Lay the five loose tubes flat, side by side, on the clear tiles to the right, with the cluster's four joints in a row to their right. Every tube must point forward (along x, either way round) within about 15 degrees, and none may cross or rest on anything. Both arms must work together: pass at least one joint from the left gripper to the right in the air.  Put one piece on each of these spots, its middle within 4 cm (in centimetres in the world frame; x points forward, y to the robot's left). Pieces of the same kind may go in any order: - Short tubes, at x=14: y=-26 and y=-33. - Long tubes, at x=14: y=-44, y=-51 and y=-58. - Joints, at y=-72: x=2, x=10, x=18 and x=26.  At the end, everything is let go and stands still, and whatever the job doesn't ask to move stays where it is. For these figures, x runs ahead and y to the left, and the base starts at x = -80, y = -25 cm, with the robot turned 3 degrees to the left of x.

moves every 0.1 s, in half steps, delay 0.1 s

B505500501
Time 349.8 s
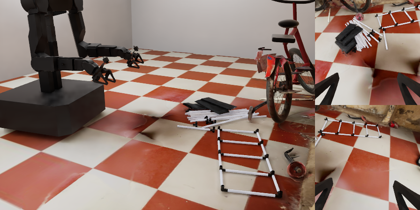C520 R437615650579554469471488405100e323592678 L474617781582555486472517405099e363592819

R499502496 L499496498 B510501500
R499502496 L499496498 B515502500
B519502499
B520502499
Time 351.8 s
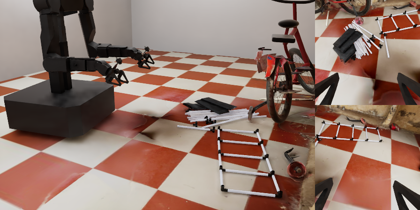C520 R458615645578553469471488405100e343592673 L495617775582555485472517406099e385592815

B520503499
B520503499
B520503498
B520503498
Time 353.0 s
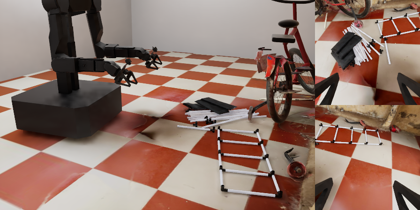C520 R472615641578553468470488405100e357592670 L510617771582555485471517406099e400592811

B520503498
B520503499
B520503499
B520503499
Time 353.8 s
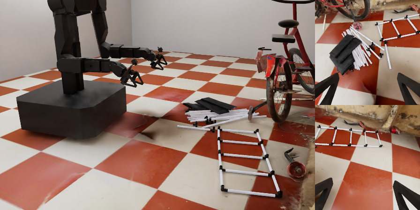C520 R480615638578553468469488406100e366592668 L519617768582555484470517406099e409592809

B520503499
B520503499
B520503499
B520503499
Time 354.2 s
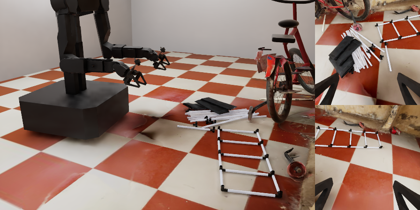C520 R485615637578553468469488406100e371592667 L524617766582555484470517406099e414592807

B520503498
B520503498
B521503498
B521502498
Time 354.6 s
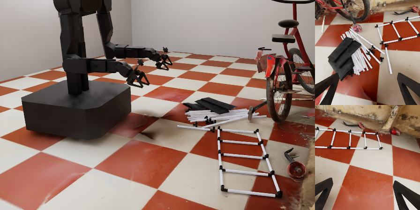C520 R489615635578553467469488406100e375592666 L529617765582555484470517406099e419592806

B521502499
B520503499
B520503499
B520503499
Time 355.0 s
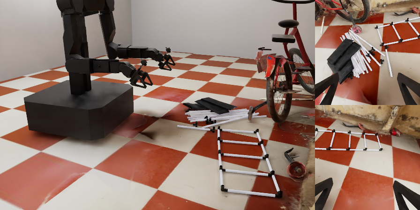C520 R494615634578553467469488406100e380592665 L534617763582555484470517406099e424592805

B520503498
B520503498
B520503498
B520503498
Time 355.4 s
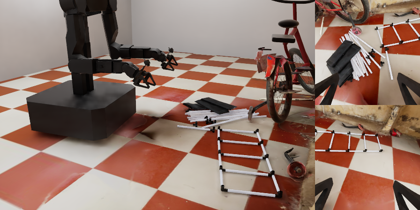C520 R498615632578553467468488406100e384592663 L539617762582555483469517406099e429592804

B520503499
B520503499
B520503499
B520503499
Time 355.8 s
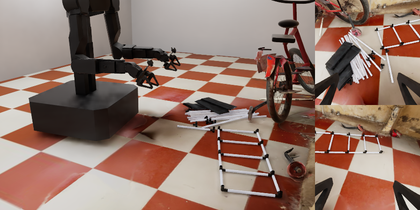C520 R503615631578553467468488406100e389592662 L543617760581555483469517406099e434592802

B520502499
B520502498
B520502498
B521503498
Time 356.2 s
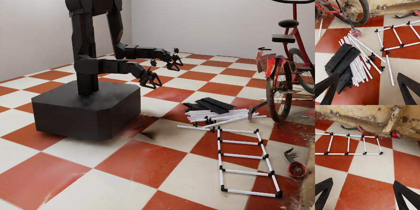C520 R507615629578553466468488406100e393592661 L548617759581555483469517406099e439592801

B521503498
B521503499
B520503499
B520503499
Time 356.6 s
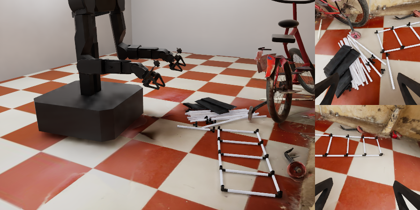C520 R511615628577553466468488406100e398592660 L553617757581555483469517407099e444592800

B515502499
B510502499
B506502499
hold
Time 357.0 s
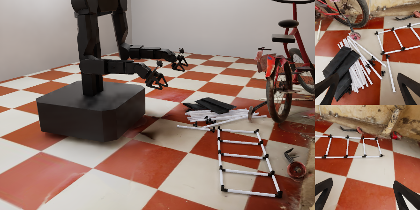C520 R514615627577553466467488406100e401592659 L556617756581555483469517407099e447592799

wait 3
R500514500e500514500 L502512499e500514500
R500528500e500528500 L502526499e500528500
R500540500e500540500 L502540499e500540500
R500554500e500552500 L502552499e500552500
R500562500e500562500 L502560499e500562500
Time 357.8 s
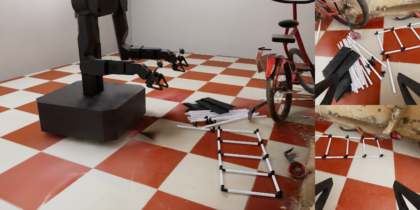C520 R515617627577553466467488406100e401594659 L556619756581555482468517407099e447594799

R500570500e500570500 L502568499e500570500
R499578498e500578500 L501572497e502578499
R497584499e499584498 L497582499e502586499
R497586499e499592498 L499582498e502594499
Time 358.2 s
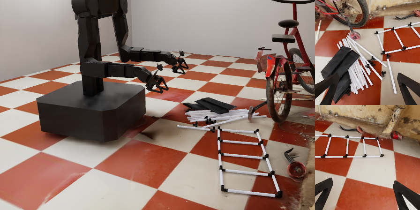C520 R515622626578553466468487406100e401597659 L557624756582554482468517407099e447597798

R498586501e499600498 L497584497e500602500
R498586501e499608496 L497584499e501608502
R498584501e498616494 L500582500e504616505
R498584501e497624492 L500584500e505624507
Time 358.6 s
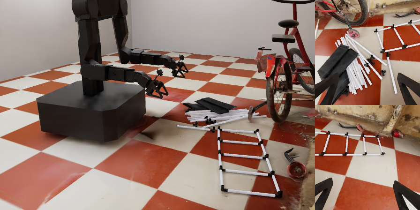C520 R515629626578553466467487406100e401600660 L556631755582555482468517407099e447600798

R498584501e497630491 L500582500e505630509
R499570503e496624489 L500566500e506624511
R501554502e495618487 L502552499e506618511
R503556501e495626485 L504554499e507626513
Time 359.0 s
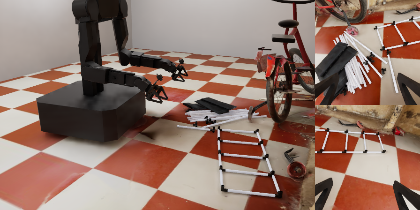C520 R514635626577554466467487406100e402603661 L556637756581556482468517407099e447603797

R503552501e495620485 L504550499e507620513
R503560501e495628485 L504558499e507628513
R503552501e495622485 L504550499e507622513
R503560501e495630485 L504558499e507630513
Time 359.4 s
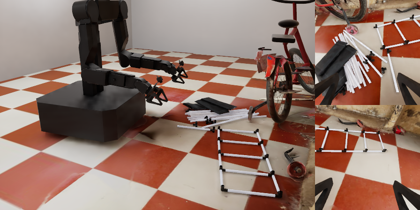C520 R514638626577554466467487406100e402606661 L556640756581555482468517407099e447606797

R503554501e495624485 L504550499e507624513
R501548502e495618485 L503546497e507618513
R503556501e495626485 L503552497e507626513
R503552501e495620487 L503550497e507620513
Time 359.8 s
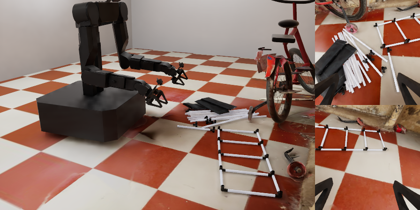C520 R514641626577554466467487406100e402609661 L556643756581556482468517407099e447609797

R503560501e495628485 L503558497e507628513
R503552501e495622485 L503550497e507622513
R503560501e495630485 L503558497e507630513
R503554501e495624485 L503550497e507624513
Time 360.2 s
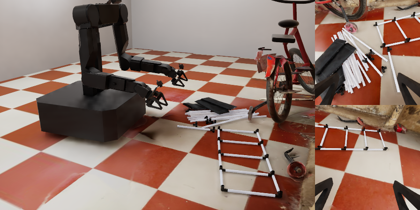C520 R514644626577553466467487406100e402612661 L556646756581555482468517407099e447612797

R503548501e495618485 L503546497e507618513
R503556501e495626485 L503552497e507626513
R503550501e495620485 L503550497e507620513
R503560501e495628485 L503558497e507628513
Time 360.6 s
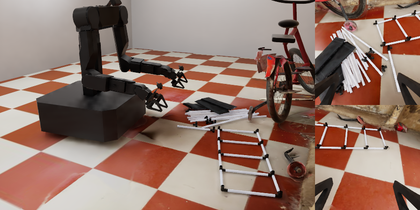C520 R514647626577554466467487406100e402615661 L556649756581556482468517407099e447615797

R503552501e495622485 L503550497e507622513
R503562501e495630485 L503558497e507630513
R503554501e495624485 L503550497e507624513
R501548502e495618485 L503546497e507618513
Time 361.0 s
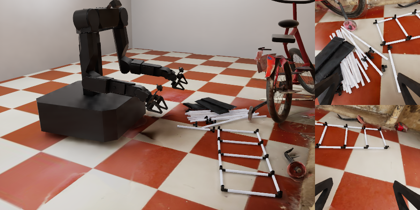C520 R514650626577553466467487406100e402618661 L556652756581555482468517407099e447618797

R503544501e495614485 L503540497e507614513
R503540501e495610485 L503540497e507610513
R503536501e495606485 L505536496e507606513
R504536499e495602487 L503536497e507602513
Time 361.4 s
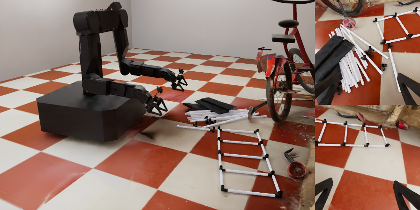C520 R514652626577554466467487406100e402621661 L556654756581556483468517407099e447621797

R503538501e495598487 L503536497e507598513
R503540503e496594489 L504534499e506594511
R503538503e496590489 L504536499e506590511
R503538503e496586489 L504536499e506586511
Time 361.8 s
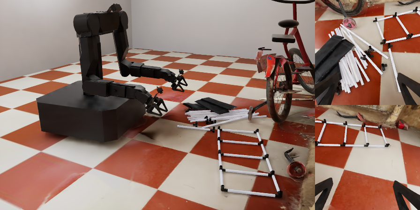C520 R514653626577554466467487406100e402624661 L556655756581556483468517407099e447624797

R503538501e496582489 L504538499e506582511
R503538501e498578488 L504538501e506578511
R502538499e496574489 L503536501e506574511
R502538499e496570489 L503536501e506570511
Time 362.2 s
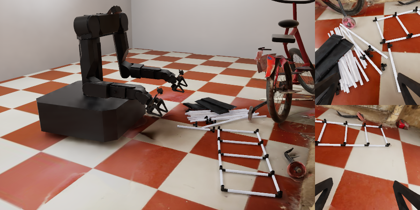C520 R514654627577554466467488406100e401627660 L556656755581556483468516407099e447627797

R501538497e497566491 L505536502e506566511
R500538500e497564491 L503538501e505562509
R499538498e497560492 L502538499e505560507
R502538499e497556492 L504536499e505556507
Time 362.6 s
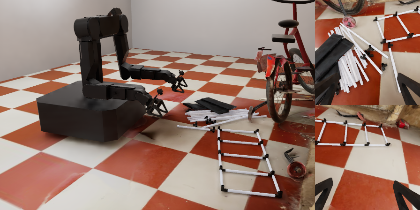C520 R514655627577554466467488406100e401630660 L556657756581556483469516406099e447630798

R502538499e500552494 L502538499e505552507
R502538499e498548494 L503536501e504548505
R502538499e499544496 L503536501e502544506
R500534500e499538496 L503532501e503538503
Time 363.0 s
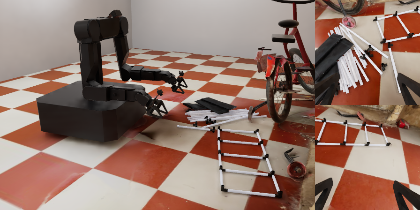C520 R514657627577554466467488406100e401633660 L556659756581556483469516406099e447633798

R500528500e499532496 L503528501e503532503
R500522500e499526496 L503522501e503526503
R501516497e499520496 L503516501e503520503
R501510497e499514496 L503510501e503514503
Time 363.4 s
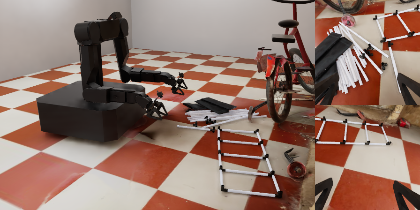C520 R515660627577554466467488406100e401635660 L556662756581556483469516406099e447635798

R499506498 L501504502
R499504498
R499504498
R499504498
R497504499
R499504498
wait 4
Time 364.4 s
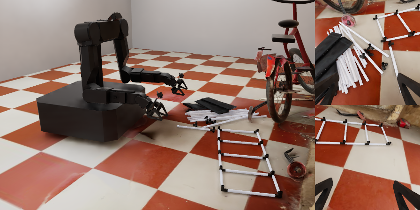C520 R515660626577554466467488406100e402636659 L556662756581556483469517407099e448636798

hold
B505500500
B510500500
B515500500
B519500500
B520500500
B520500500
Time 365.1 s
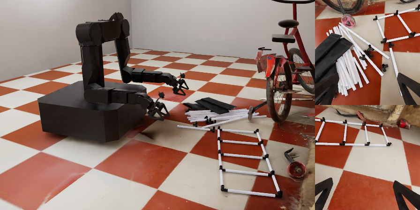C520 R518660625577554466467488406100e405636658 L560662755581556483469517407099e451636797

B520500500
B520500500
B520500500
B521499500
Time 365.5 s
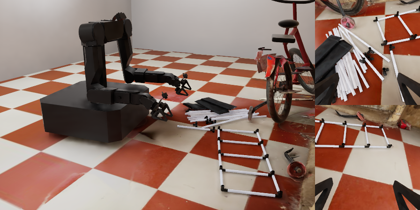C520 R523660624577554466467488406100e409636657 L564662753581556483469517407099e455636796

B521499500
B521499500
B520499500
B520499500
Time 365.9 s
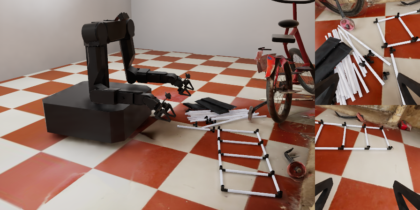C520 R527660622577554466467488406100e414636655 L569662752581556483469517407099e460636794

B520499500
B520499500
B520499500
B520499500
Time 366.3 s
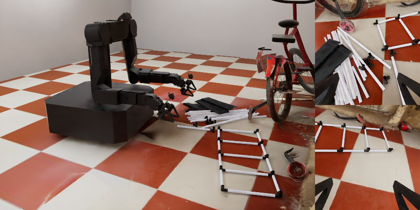C520 R532660620577554466467488406100e418636653 L574662750581556483469517407099e464636792

B520499500
B520500500
B520500500
B521500500
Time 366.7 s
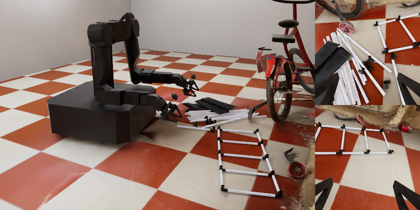C520 R536660619577554466467488406100e423636652 L578662748581556483469517407099e469636791

B521499500
B521499500
B521499500
B520499500
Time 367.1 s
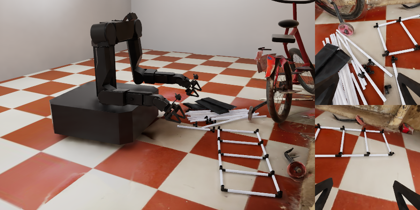C520 R541660617577554466467488406100e428636650 L583662747581556483469517407099e473636789

B520499500
B520499500
B520499500
B520499500
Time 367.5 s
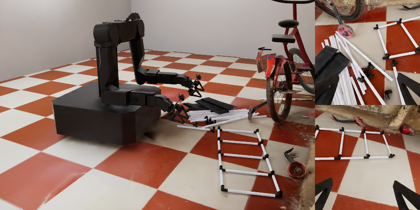C520 R545660616577554466467488406100e432636649 L587662745581556483469517407099e478636787

B520499500
B520500500
B520500500
B520500500
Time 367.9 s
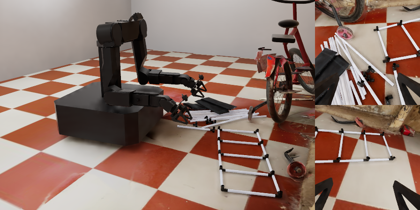C520 R550660614577554466467488406100e437636647 L592662743581556483469517407099e483636786

B520499500
B520499500
B521499500
B521499500
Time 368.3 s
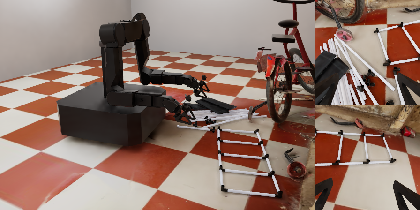C520 R554660612577554466467488406100e441636645 L596662742581556483469517407099e487636784

B521499500
B520499500
B520499500
B520499500
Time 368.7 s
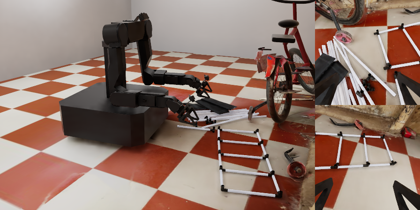C520 R559660611577554466467488406100e446636644 L601662740581556483469517407099e492636783

B520499500
B520500500
B520500500
B520500500
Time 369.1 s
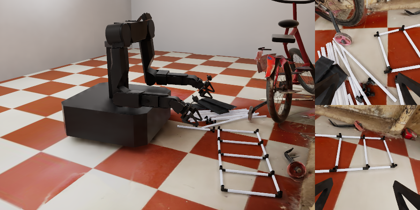C520 R564660609577554466467488406100e450636642 L605662739581556483469517407099e496636781

B520499500
B521499500
B521499500
B521499500
